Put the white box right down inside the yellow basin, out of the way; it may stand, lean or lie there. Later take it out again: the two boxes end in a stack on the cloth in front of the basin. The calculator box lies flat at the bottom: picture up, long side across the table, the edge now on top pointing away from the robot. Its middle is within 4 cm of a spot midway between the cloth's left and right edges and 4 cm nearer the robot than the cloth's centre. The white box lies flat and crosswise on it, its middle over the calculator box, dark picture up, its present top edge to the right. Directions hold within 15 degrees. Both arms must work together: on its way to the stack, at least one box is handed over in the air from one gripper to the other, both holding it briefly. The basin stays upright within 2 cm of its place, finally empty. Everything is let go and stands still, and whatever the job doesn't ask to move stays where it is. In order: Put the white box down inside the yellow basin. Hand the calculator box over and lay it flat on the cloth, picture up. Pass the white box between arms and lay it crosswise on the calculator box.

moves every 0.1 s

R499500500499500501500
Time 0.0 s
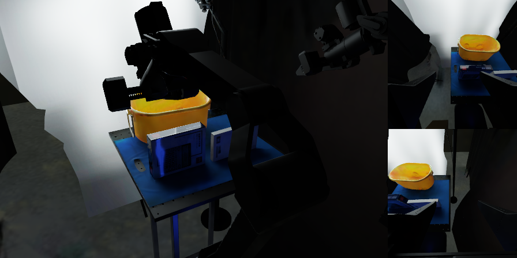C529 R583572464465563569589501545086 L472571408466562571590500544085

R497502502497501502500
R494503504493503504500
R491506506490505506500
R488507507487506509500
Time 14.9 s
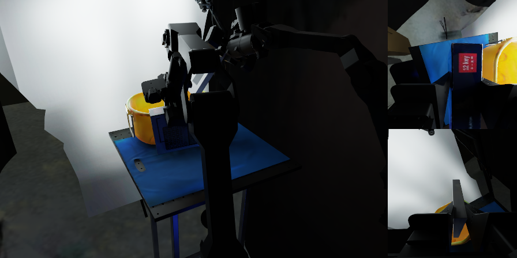C529 R519570503450538578579557523012 L483598433477595521477474594028

R489505506504499498490 L504486496503504499490
R489506505504498498490 L504486494503505499490
R489507504504498497490 L504486495504505499490
R490508504504498497490 L504486494503504499490
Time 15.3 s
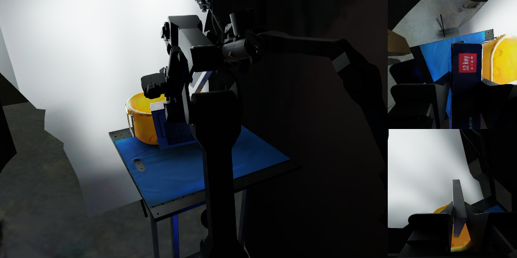C529 R514573505449535578580553528012 L485593431480594526482470594028

R490509504503498497490 L504486495503504500490
R491510503503498496490 L504485495504505500490
R490511502503498496490 L505486494504505499490
R490511502503498496490 L504486494504505499490
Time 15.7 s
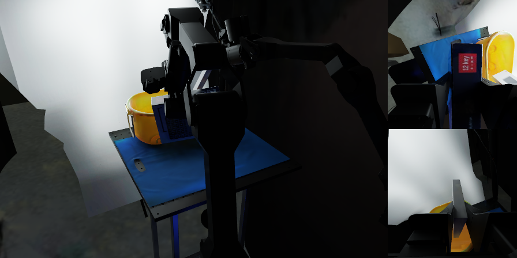C529 R511577506448535578582548533012 L486588428482593531488466593028

R491510501502498496490 L504487495503504499490
R492511501502499496490 L504487494503504499490
R492510502502498496490 L505487494503504499490
R492513501502498495490 L505486494504505500490
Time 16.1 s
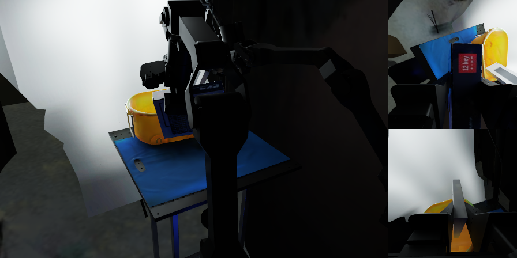C529 R508582507448536578583542536012 L488583426486592536493463592028

R493511501502498495490 L504487494504504500490
R493511501502498495490 L504487493503504499490
R493511501502498495490 L505487493503505499490
R494514502501498494490 L505486493504505499490
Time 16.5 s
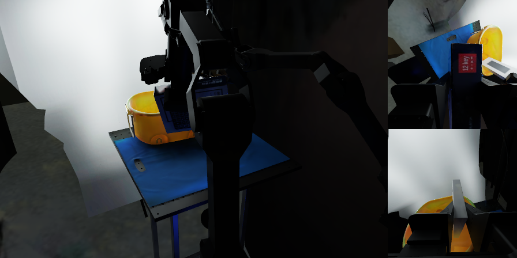C529 R505587507448538577585535540012 L489579424489591541498459591028

R494513501501498495490 L504487494504505500490
R495512501501498495490 L505488494503504500490
R496514501500498494490 L505487493503504499490
R496514502501498493490 L505486493504505499490
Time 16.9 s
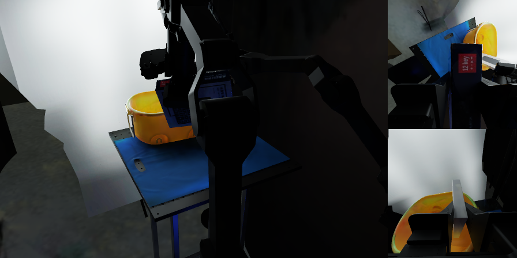C529 R503593508449542575586528543012 L491574421493589545503455589028

R496513501501498494490 L505487494504505499490
R497513501501498494490 L505488494504504500490
R498513502500498494490 L505488493504504500490
R501512502499499497490 L505488492503505499490
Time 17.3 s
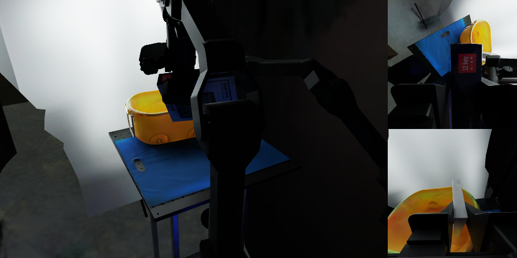C529 R503598508450546574587521546012 L493569419496586550507450586028

R504511503 L505487493503505499490
R506512504499500502490 L506487492504505500490
R508511505498500504490 L506486492504505500490
R508510505498500504490 L506487492504505499490
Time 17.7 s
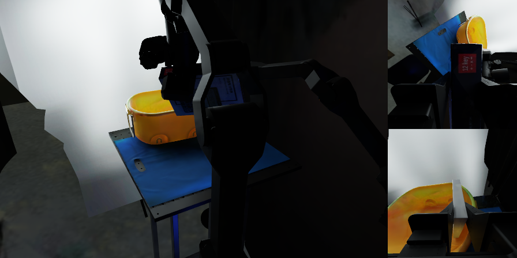C529 R505603510449546573586524545012 L495565416501584554513446583028

R508510505498500503490 L505488493504504499490
R504505503499500502540 L505488493504504499490
R501503501500500501540 L506488492504505499490
R500502500500500500535 L506488491504505500490
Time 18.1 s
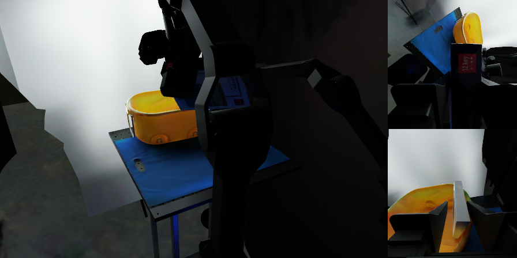C529 R507603511447544573585527546047 L497560413505581558517442580028

R500503499499500499513 L506489492504504500490
R502498499500500499508 L506489492504504499490
R503495499501499500509 L506487492504505499490
R504493498501498500506 L506487492504505500490
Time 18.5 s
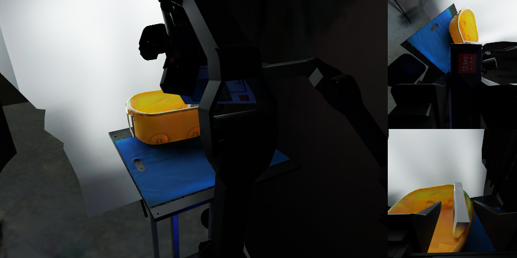C529 R507602510447544572585527546063 L499556410509578562521438575028

R504495498 L505489493504504500490
R503496498501499499506 L505491494503504500490
R503496499501499499506 L505492494503504499490
R503496498501499500509 L504491494503503499490
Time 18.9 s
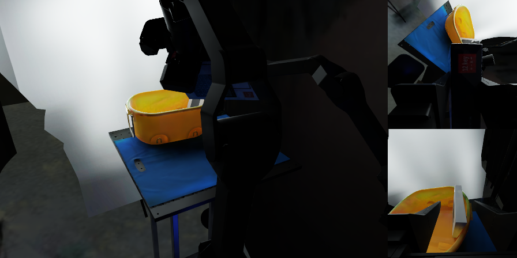C529 R508599510445542572584526548068 L500553408513575565524434572028

R503495498500499500505 L504492494503503499490
R503496499500499500507 L503493495502503500490
R503496499 L503494496
R503497498501499499507 L503494496502502500490
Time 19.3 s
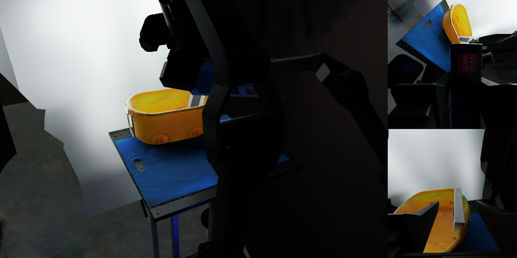C529 R510596509444541572583526549075 L502550406516574566526433569028

R503497498501499499505 L504495497502502500490
R502500500 L502497498
L501498499
R500502500
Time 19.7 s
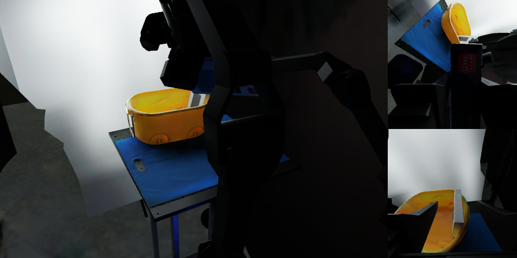C529 R510595509444541572583525550079 L502550405516573566527432568028

R499503499 L501498499
R500503500
hold
hold
hold
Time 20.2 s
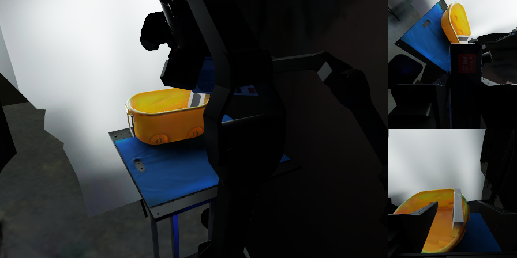C529 R510595509444541572583525550079 L502549405516573567527432568028

hold
R499498499
R499496495502498500500
R498492490504496500500
R497487483506494500500
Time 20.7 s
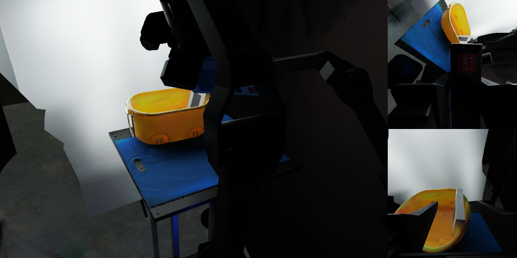C529 R510594507442539571581523554079 L502549405517573567527432568028

R496483478508492501500
R497480473509491501500
R498479468511490500500
R499477462513488500500
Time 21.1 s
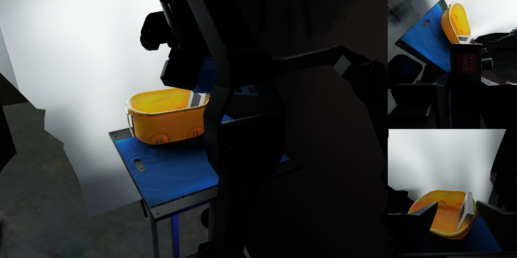C529 R508585495432530567573516567079 L502549405517573567527432568028

R501477457514487501500
R505476453516487502500
R508477449517487502500
R512479446518487502500
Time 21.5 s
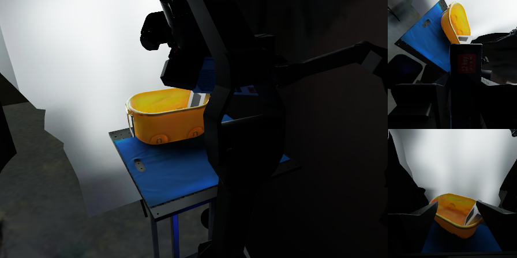C529 R510576476419514558558501581079 L502549405517573567527432568028

R516481443519488502500
R520484442520488503500
R523488442521488503500
R526490441521489503500
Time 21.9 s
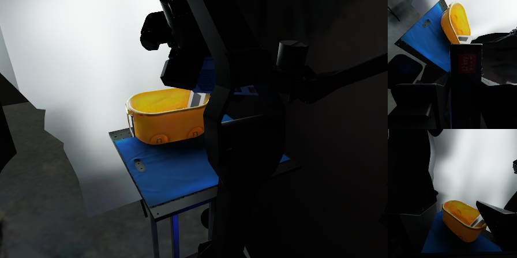C529 R518569452410496544544480588079 L502549405517573567527432568028

R528494443520490504500
R529498444520490504500
R531499447520491505500
R531502450519493505500
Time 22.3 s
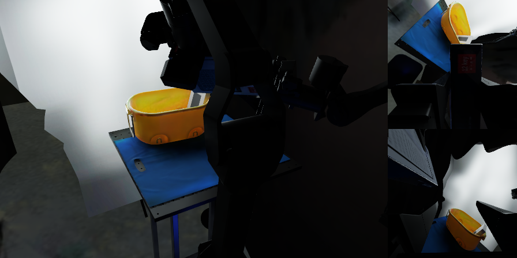C529 R530568430406481528534458584079 L502549405517573567527432568028

R531504454517494505500
R529506460515494504500
R527505465514495504500
R523506470512496504500
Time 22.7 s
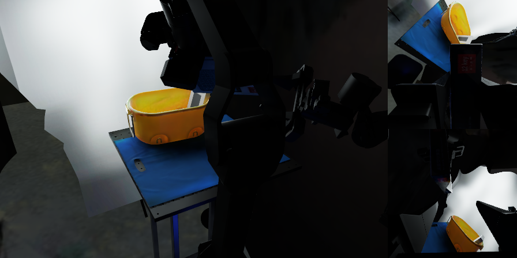C529 R541569414406470515530443577079 L502549405517573567527432568028

R519506476509497504500
R514504483507498503500
R508503490504499501500
R503501496
